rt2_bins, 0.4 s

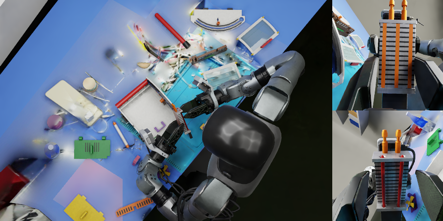R 183 -26 156, 50 86 10, 47 -18 -86, 50. L 177 8 146, -4 -98 19, -50 18 85, 38. Camera 130 154 1206, 10 -15 -98, -84 -55 0

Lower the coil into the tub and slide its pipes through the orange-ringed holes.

0 130 132 129 128 128 128 97 128 128 128 128 128 128 255
